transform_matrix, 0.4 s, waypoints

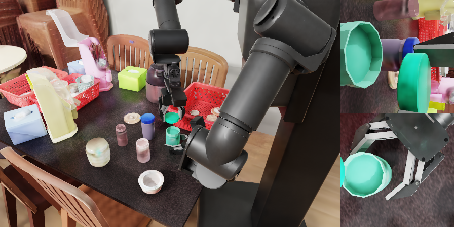R 272 -10 138, 0 0 -100, 94 34 0, 59. L 264 23 41, 83 -48 -29, -50 -87 0, 79. Camera 169 759 700, 12 -81 -57, -99 -14 0
right matrix: -0.338 0.941 0.000 0.272 0.941 0.338 -0.001 -0.010 -0.001 0.000 -1.000 0.138; gripper: 0.059
left matrix: 0.251 -0.499 0.829 0.264 -0.148 -0.866 -0.477 0.023 0.957 -0.004 -0.291 0.041; gripper: 0.079

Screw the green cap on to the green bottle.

right matrix: -0.340 0.940 0.003 0.272 0.940 0.340 -0.003 -0.009 -0.004 0.002 -1.000 0.138; gripper: 0.048
left matrix: 0.248 -0.498 0.831 0.267 -0.147 -0.867 -0.476 0.022 0.958 -0.004 -0.288 0.042; gripper: 0.043
